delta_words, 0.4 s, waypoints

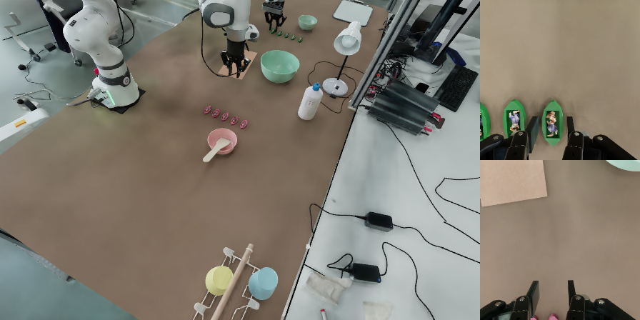R 22 751 999, 0 100 0, 90 0 -43, 37. L 266 864 1617, 0 100 0, -90 0 43, 36. Camera 883, 5 82 57, 100 -6 0

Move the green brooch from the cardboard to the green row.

R right 0 close 1 L right 1 up 51 tipaway 0 close 1
